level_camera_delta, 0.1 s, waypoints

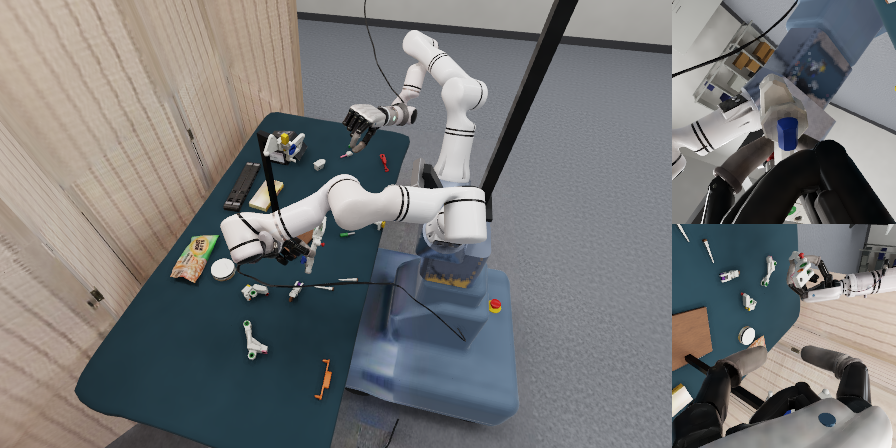R 47 650 823, -52 54 -66, -23 -83 -50, 30, tips 14 94 121, 4 123 151, -8 77 94, -25 82 78, -43 76 77. L -64 797 571, 94 30 15, -31 58 76, 14, tips 17 97 112, 44 111 139, 34 76 79, 51 74 70, 61 81 51. Camera 1053, 0 76 64, 100 0 0

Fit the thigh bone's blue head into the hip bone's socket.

R489476448502483509509t500500500i500499500 L507481516497489486486t500500500
